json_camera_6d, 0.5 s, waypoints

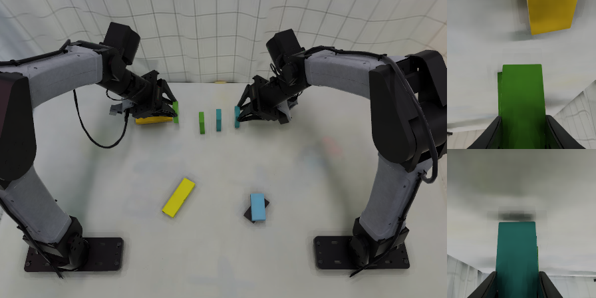R 47 -92 796, -65 35 67, 7 91 -41, 30. L -126 -99 769, 60 29 75, 1 -93 35, 30. Camera 738, 2 -43 -90
{"right": {"position": [0.047, -0.092, 0.796], "rotation": [0.753, 0.223, 0.619, 0.066, 0.911, -0.408], "gripper": 0.030}, "left": {"position": [-0.126, -0.099, 0.769], "rotation": [-0.801, 0.205, 0.563, 0.010, -0.935, 0.355], "gripper": 0.030}}

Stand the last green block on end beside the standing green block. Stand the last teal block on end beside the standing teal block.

{"right": {"position": [0.043, -0.083, 0.793], "rotation": [0.740, 0.239, 0.629, 0.075, 0.900, -0.430], "gripper": 0.000}, "left": {"position": [-0.111, -0.085, 0.786], "rotation": [-0.764, 0.286, 0.578, -0.016, -0.905, 0.426], "gripper": 0.000}}
